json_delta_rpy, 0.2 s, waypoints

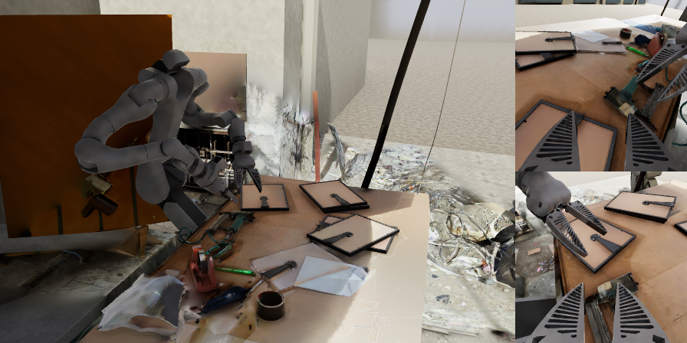R 265 -64 99, 21 67 -71, 92 -38 -9, 52. L 299 69 91, 44 -62 -64, -77 -64 9, 87. Camera 972 -1663 854, -32 88 -34, 94 34 0

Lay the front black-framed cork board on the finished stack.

{"right": {"position": {"x": 11.7, "y": 17.5, "z": 2.5}, "rotation": {"roll": 1.5, "pitch": 0.6, "yaw": -2.4}, "grip": 0.54}, "left": {"position": {"x": -9.6, "y": 20.1, "z": -1.6}, "rotation": {"roll": -1.3, "pitch": 1.5, "yaw": 5.3}, "grip": 0.77}}
